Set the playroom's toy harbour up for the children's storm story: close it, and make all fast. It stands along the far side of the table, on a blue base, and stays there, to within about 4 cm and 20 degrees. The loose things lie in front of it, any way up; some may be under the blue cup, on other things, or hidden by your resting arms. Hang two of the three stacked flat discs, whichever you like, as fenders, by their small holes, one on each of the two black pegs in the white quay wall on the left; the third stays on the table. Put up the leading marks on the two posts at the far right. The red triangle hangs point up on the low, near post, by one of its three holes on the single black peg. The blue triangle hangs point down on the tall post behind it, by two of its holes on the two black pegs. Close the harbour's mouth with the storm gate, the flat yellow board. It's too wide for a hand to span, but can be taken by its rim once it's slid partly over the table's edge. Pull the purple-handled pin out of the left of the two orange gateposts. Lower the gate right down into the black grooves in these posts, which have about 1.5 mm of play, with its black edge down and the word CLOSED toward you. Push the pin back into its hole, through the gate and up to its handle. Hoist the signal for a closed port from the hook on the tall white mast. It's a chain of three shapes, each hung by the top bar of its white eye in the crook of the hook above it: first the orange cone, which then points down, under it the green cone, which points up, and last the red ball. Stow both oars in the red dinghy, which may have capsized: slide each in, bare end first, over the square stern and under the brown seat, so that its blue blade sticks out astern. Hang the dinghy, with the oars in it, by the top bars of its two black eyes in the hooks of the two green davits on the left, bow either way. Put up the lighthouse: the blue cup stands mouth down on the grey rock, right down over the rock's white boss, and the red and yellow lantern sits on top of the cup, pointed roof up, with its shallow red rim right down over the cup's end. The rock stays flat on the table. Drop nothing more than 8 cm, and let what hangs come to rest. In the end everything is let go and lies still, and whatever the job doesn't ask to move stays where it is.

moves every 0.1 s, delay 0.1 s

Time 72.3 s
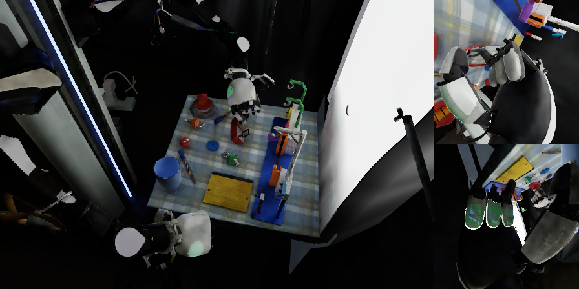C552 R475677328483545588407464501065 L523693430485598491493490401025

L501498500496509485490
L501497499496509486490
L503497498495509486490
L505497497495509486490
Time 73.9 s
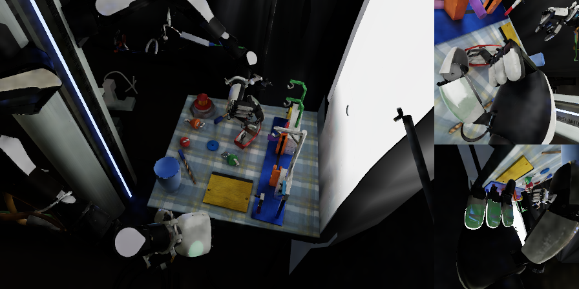C552 R475677328483545588407464501065 L535691421545580460437497422025

L506503492499505495490
L504504493499505495490
L502503495499503497490
L501503496
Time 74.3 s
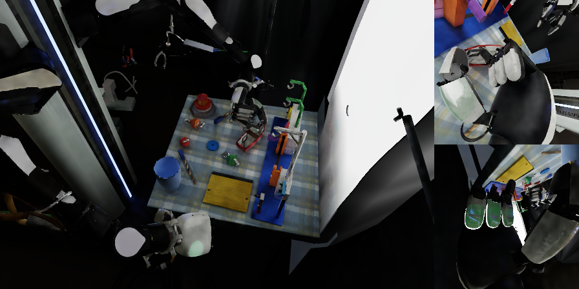C552 R475677328483545588407464501065 L536693419547577457432500426025

L500505498
L500506499
L500504499
hold
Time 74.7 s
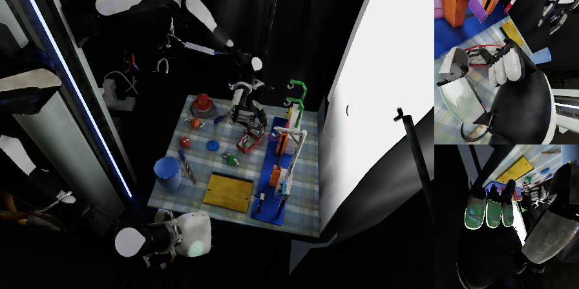C552 R475677328483545588407464501065 L537694419547577456432500426025

hold
hold
hold
L500500500500500500522
L500500500500500500522
